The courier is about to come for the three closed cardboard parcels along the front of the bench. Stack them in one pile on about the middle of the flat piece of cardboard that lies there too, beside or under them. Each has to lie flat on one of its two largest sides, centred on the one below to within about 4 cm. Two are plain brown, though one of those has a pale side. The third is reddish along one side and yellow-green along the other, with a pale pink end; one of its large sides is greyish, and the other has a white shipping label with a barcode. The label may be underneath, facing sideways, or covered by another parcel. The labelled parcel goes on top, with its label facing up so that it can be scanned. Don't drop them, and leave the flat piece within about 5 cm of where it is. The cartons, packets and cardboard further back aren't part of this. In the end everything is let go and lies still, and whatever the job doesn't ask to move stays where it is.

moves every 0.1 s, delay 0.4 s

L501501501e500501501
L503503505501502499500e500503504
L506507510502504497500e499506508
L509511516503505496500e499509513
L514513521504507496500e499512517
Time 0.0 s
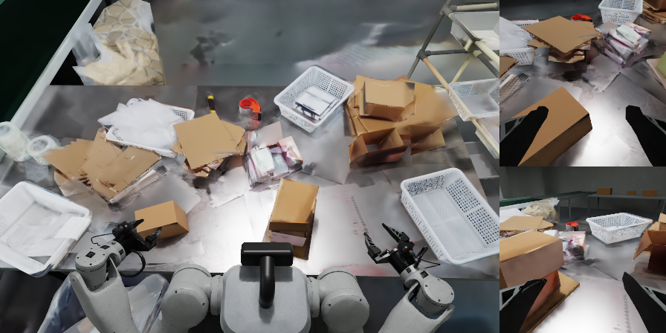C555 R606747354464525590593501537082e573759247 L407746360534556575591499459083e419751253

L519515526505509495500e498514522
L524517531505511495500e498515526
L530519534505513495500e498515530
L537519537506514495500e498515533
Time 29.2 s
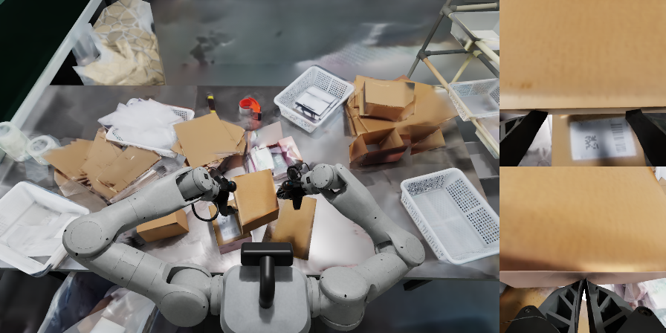C555 R521752390441579517493473596004e613726324 L483752384544587522523513404083e396674319

R500508491499499502500 L518505500500505497500
R499508490499499502500 L518507500500505498500
R499507490499499502500e506497491 L518507500500505498500
R499507491499499502500e506496491 L519507500500505498500
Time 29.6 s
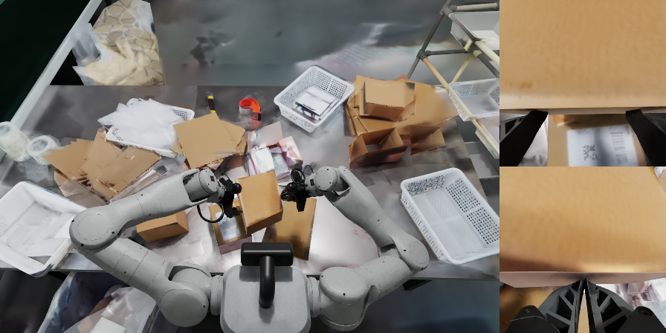C555 R526757390441579517494474596004e615726321 L487755385545587522521514403083e399673324

R499508490500499502500 L519507500500505498500
R499508490500499502500 L519507499500505498500
R496505490499499502500 L517504498500504497500
R496505491499500502500 L517503499501505497500
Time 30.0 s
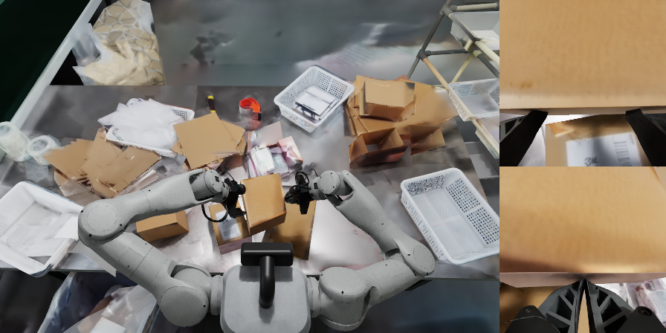C555 R530761390442579520498474597004e617725316 L491760386545587520517513402083e402673328

R497506491499500502500 L519504500501506498500
R498507490499501502500 L520506500500507498500
R498506490500501503500 L520506500500507497500
R497506489500501503500 L520506499500507497500
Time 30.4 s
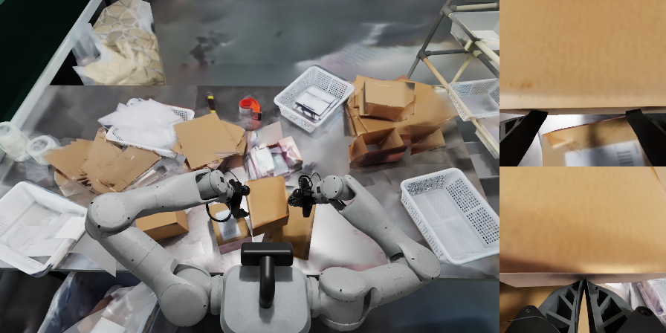C555 R533764389443579523502474596004e619724312 L495763387546587518514513402083e406673333

R497507490499501502500 L520506499500507498500
R497507490499500502500 L520506499500507498500
R494503491 L518503498500505498500
R493503491500500503500 L518503498500505497500
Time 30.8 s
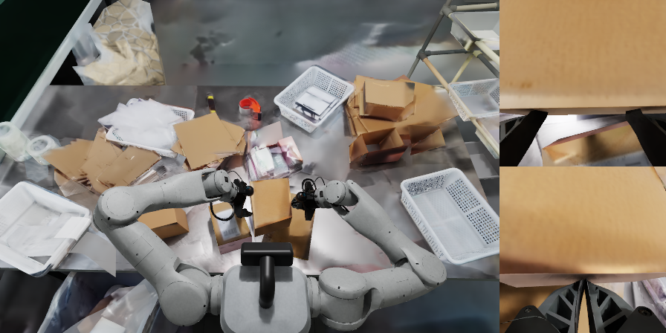C555 R537769388445579527508473596004e621722308 L499767389547587515507513401083e410673338

R495504492500501503500 L519504499500507497500
R496506490499501503500 L521505498500508497500
R496505491500501503500 L522505499500507498500
R495505491500501503500 L521506498499507498500
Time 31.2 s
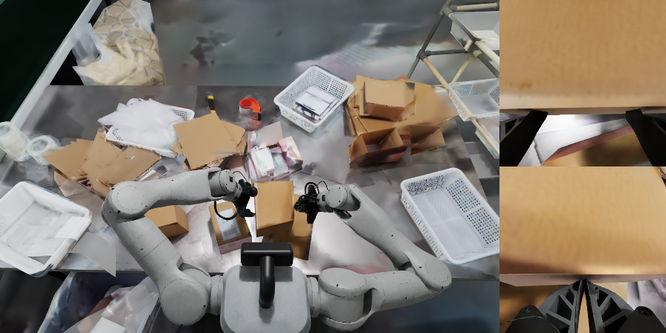C555 R540772388447579530513473595004e623721304 L502771390547587513502514401083e414674342

R495505491500501503500 L521506498499507497500
R495505491500501503500 L522506498500507497500
R491501492500499503500 L518502496500505497500
R491501493500499503500 L518502495499505497500
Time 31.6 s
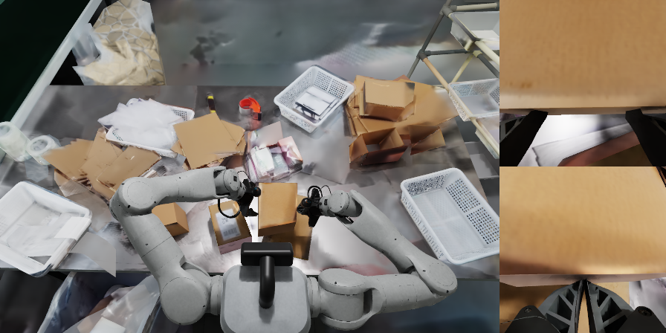C555 R544776386449580533520474594004e624719301 L506775392548587509495514401083e418675346

R493502493501500503500 L520503497500506497500
R494505492500500503500 L522505497500507498500
R494505492500500503500 L523506496499507498500
R494505493500501504500 L523506496499507497500
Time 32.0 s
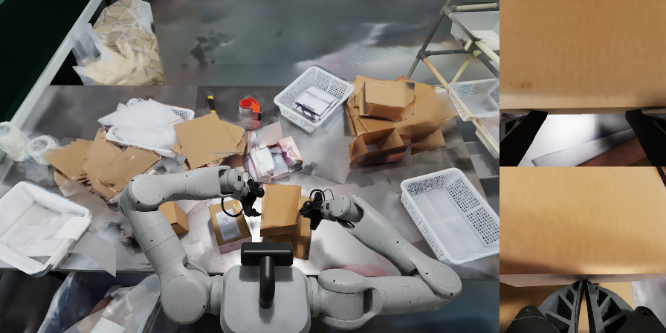C555 R547779386451580536524473593004e625716298 L509778393548587507490513401083e423677350

R494505493500501504500 L523506495499507497500
R493505494500500503500 L523506495499506497500
R491502494500499503500 L521503495499505497500
R492502495500499503500 L522503494499505497500
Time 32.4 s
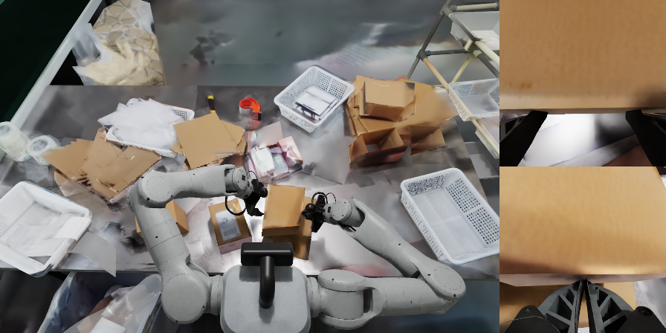C555 R550783385453580538530473592004e625714296 L513782394548588504484514402083e427679353

R493504496501499504500 L523504494499505497500e518501507
R494506496501499504500 L524506494499505496500e520501508
R493505495500499504500 L523507493499505497500
R492504496500499504500 L522506493499505497500
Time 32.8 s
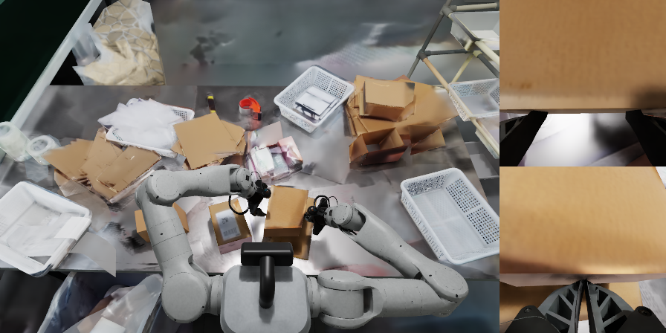C555 R553786384456580540533473590004e626713294 L516786395548588502480513403083e432682356

R491503497500499504500 L522506493499504497500
R490502497501499504500 L521505492499504497500
R489502497501498504500 L520505492499504496500
R488502497500498505500 L519504491499503496500e516499504
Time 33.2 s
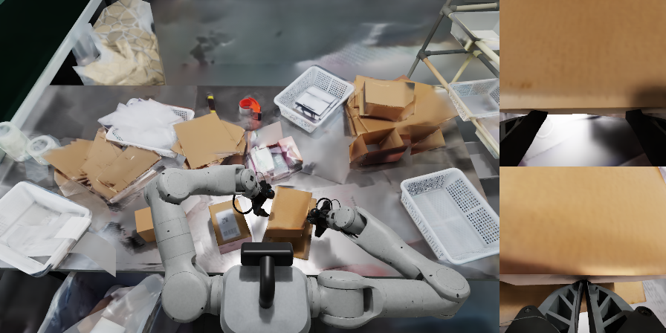C555 R556791384457580542536473589004e626712293 L520789396548588501476514404083e438683358

R487501498501498505500 L518504491499503497500e517497503
R485500498501497504500 L516502492499503498500
R485499499501497504500 L516502492498502497500
R485499498501497505500 L516502491498502496500
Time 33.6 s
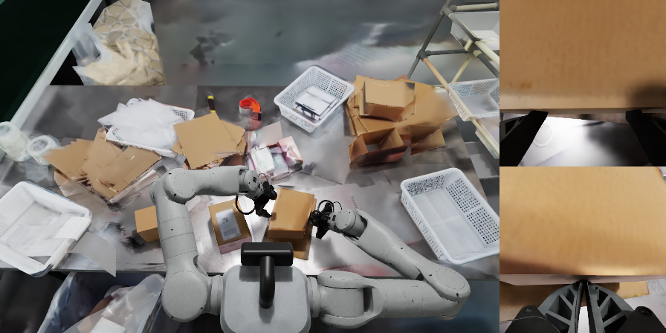C555 R559794384458581542538473589004e626712293 L522793396549587500475514404083e441685360

R485499498501497505500 L516502490498502496500
R485498498501497504500 L515500491499502497500e513496501
R484497499501497504500 L515500491499502497500e515495501
R483497499501497505500 L514499492499503497500
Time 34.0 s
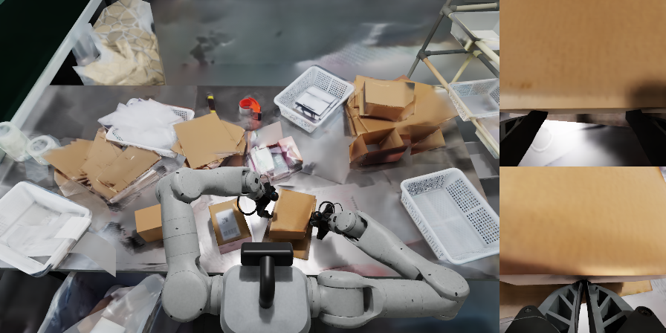C555 R560797384458580542538473588004e626712293 L523795397548588500474514404083e445684360

R483497499501497505500 L514500492499503497500
R483497499501497504500 L514500491499502497500
R483497499501497504500 L514500490499502497500
R483497498501497504500 L514500490498502497500e512498501
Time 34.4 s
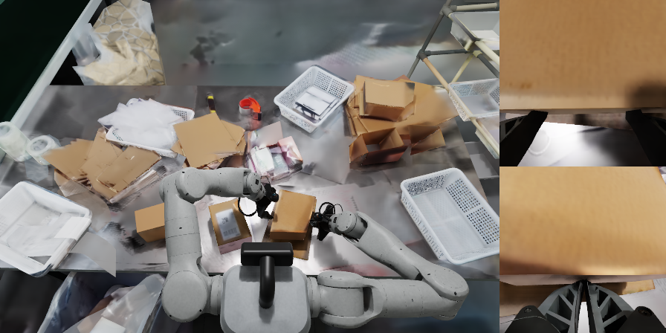C555 R560798384458580542538473589004e626713293 L524797397548588500474514404083e448684360

R483497498501497504500 L515501490498502497500e513497501
R483496499501497505500 L515499492499502497500
R483496500501497505500 L515498492499502496500
R483496499501497505500 L514499491499502496500
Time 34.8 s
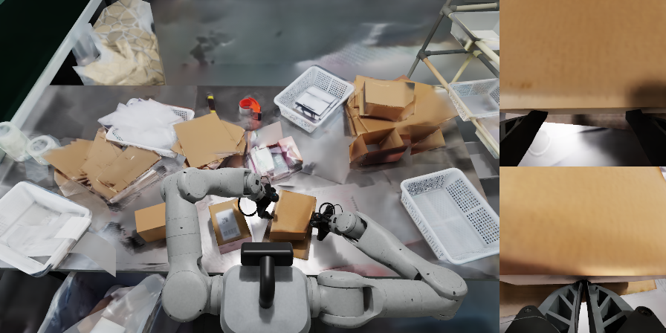C555 R560800384458581542538473589004e626714293 L524798396548588499474513404083e449684361

R483496498501497504500 L514500490499502496500
R483496498501497504500 L514500490498502497500e512498501
R483497499501497505500 L514500490498502497500e514498501
R483497499501497505500 L515499492499503497500
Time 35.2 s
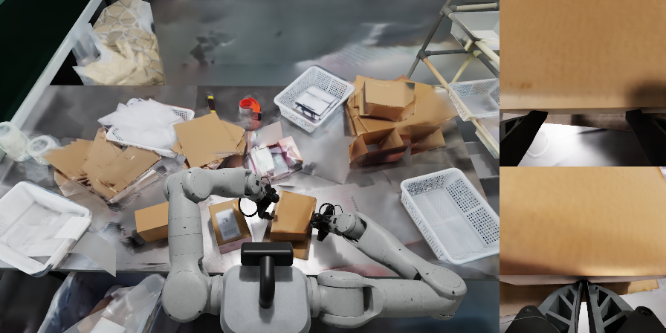C555 R561800384458581542538473589004e625714294 L524799397548588500474514404083e451684361

R483495499501497504500 L515498492499503497500
R483494499501497504500 L514497491499502497500
R483494499501497504500 L514497490499502496500
R483494499501498504500 L514497490499502496500
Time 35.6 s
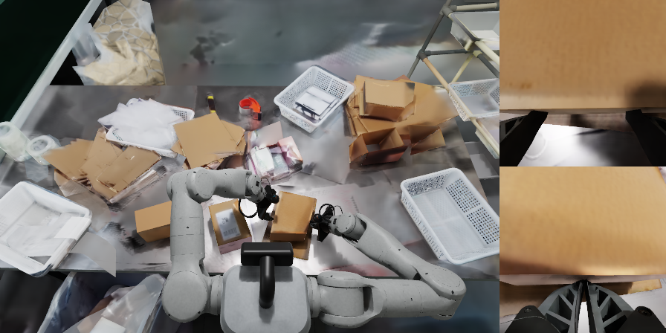C555 R561802384458581542538474589004e625715294 L524800397548588500474514404083e453684361

R483494499501498504500 L514497490498502496500
R483494499501497504500 L514497490498502497500
R483494498501497504500 L514497490498502497500
R483494498501497505500 L514497490498502497500
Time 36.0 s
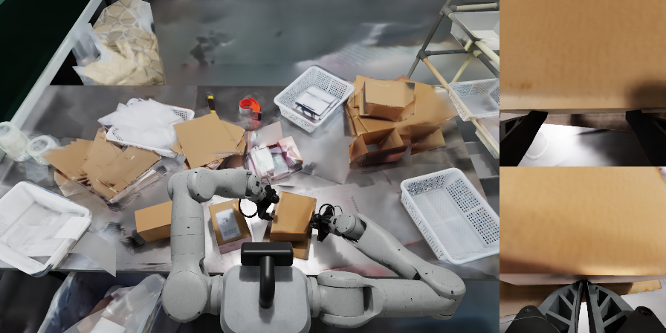C555 R561802384458581542538473589004e625715294 L524800397548588500474514405083e454684361

R483494498501497505500 L514497490498502496500
R483494498501497504500 L514497490498502496500
R483494498501497504500 L514497490498502496500
R483494498501497504500 L515497490498502497500
R488495498501497504500 L510497492498502497500
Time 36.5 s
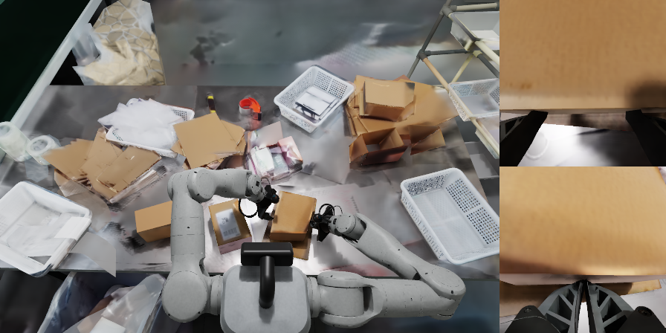C555 R561802384458580542538473589004e625715294 L524800397548588500474514405083e454684361

R494496498501498504500 L505498495499502497500
R499498498501498504500 L500499498499502496500
R504500498500498503500 L495501501499501498500
R508501498 L491503503e501500500
R510499499 L489498503
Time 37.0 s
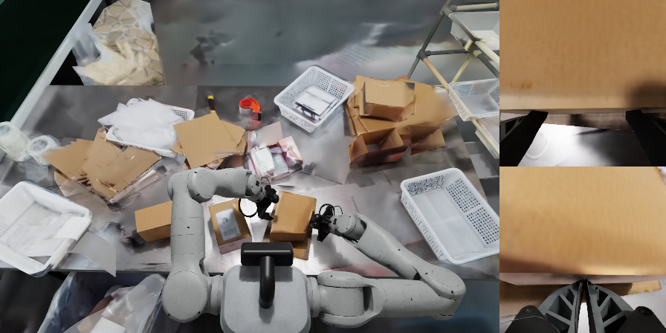C555 R561801384457580542537473589004e625715294 L524800397549587499473514405083e453684361

R508496498 L488494503
R512486496 L483480505
R516478495 L476470507
R515476496 L474468507
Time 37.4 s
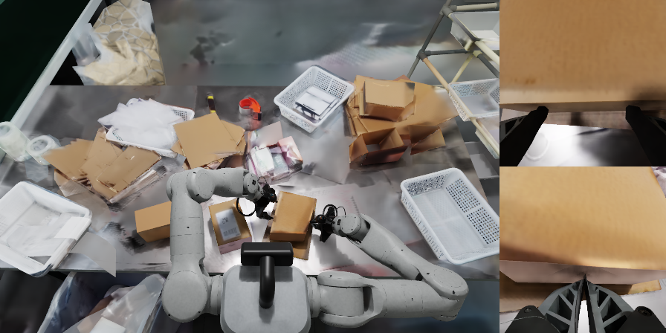C555 R563801383454578542536474589004e626711292 L522800398551586498472514405083e452683360

R510477497 L476472503
R507474498 L472474498
R505470499 L467473497
R503467500 L463472495
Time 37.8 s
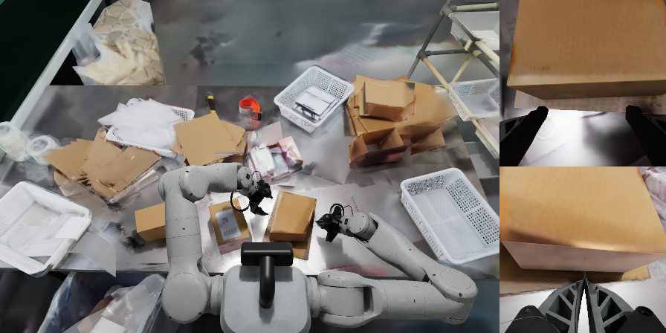C555 R568794381454578541537474589004e626704289 L515790400551586498472514405083e447676358

R501466501 L462471494
R500466501 L461471494
R499465501 L461471495
R500466501e495479492 L463472495
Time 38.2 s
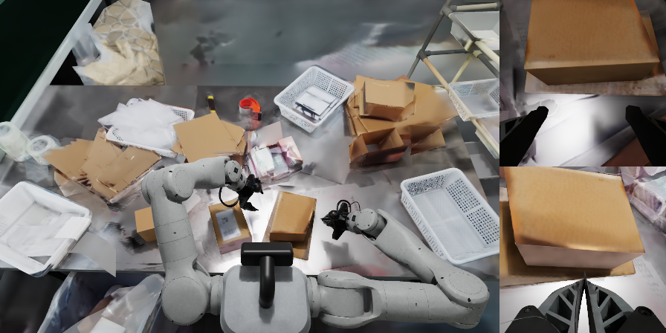C555 R571782380454578541537475590004e626695286 L503779398550586497472513405083e438668351

R500467502e495480493 L465473494
R499475500 L471478495
R499480500 L476482497
R500488501 L486491498
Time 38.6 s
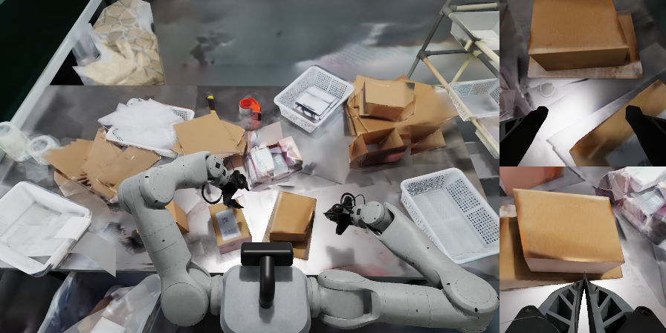C555 R571768380454578542537474589004e624688282 L488767396550586497472513405083e429661343

R500495501 L494497499
L498501498
L498501499
L498502499
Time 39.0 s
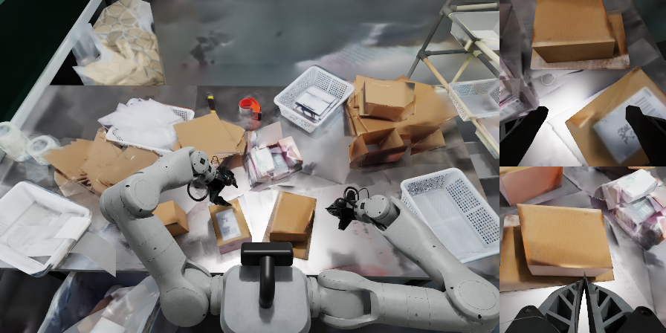C555 R571760380454578542536474589004e623683280 L479760395551586498473514405083e423657336

L498502499
L499501499
hold
hold
hold
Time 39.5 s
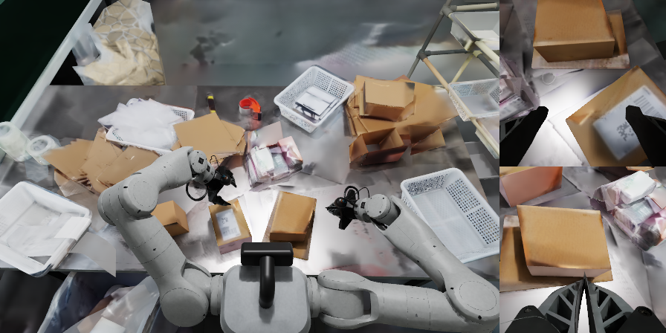C555 R571760380454578542536474589004e623683280 L479760395550586498473514405083e423657336

hold
L497501502e499501500
L491502507502498500500e497501499
L481503516506496501500e495501496
L470503523509494502500e492500494
L461502528512492502500e490500491
L451501531514491503500e488501489
L442500532515490504500e486502488
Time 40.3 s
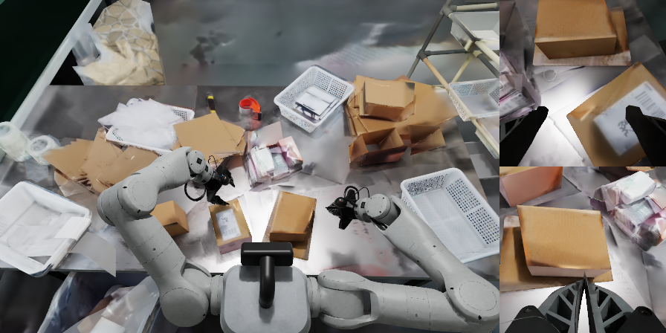C555 R571760380454578541536474590004e623683280 L475761397550587502475517405083e421658335

L435498532516489504500e485502487
L429497528517489504500e484503485
L424496523518489505500e483504483
L422495516518490505500e482505482
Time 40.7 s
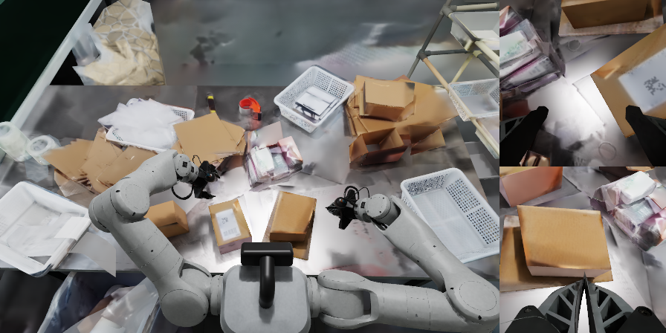C555 R571760380454578541536474590004e623683280 L456762411545586525485535407083e416658331

L422495508517491505500e482507481
L422495500517491505500e482508481
L426496493516492504500e482509480
L432498485515493503500e482511480
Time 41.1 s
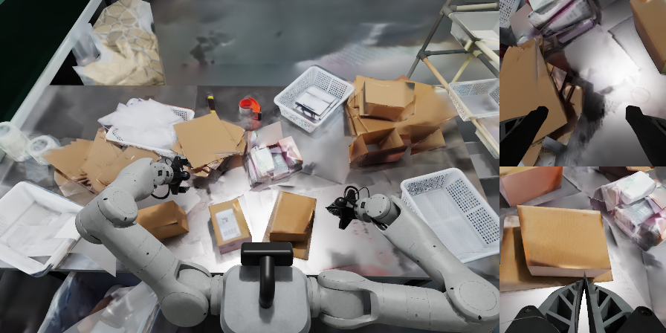C555 R571760380454578541536474590004e623683280 L426761422534578553495558418083e410660325

L438500478514494503500e483512480
L446503471512495502500e484512480
L454504467511496501500e485513481
L462506464511498500500e486514482
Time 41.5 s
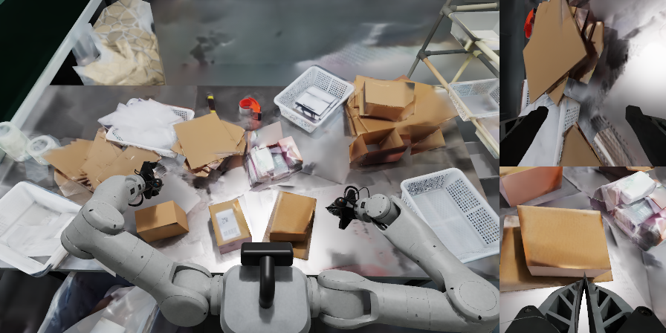C555 R571760380454578541536474590004e623683280 L396760420524564573499576435083e402664318

L470508463510498498500e487515484
L477511462508498497500e488515485
L483511462507499497500e490515485
L488510463506500496500e491514486
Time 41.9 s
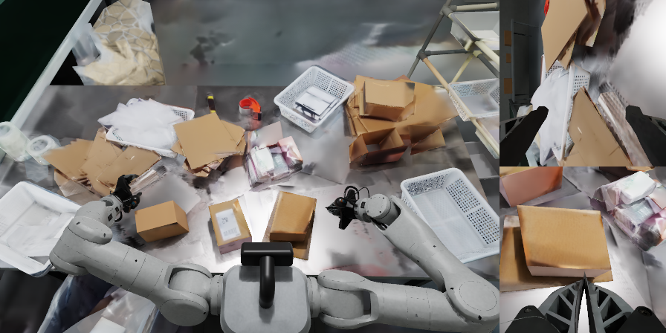C555 R571760380454578541536474590004e623683280 L377761408520550584500586449083e396669311

L493509465505500495500e492514488
L495509469504500495500e494512490
L498508473504500495500e495512491
L499507477503500496500e496510493
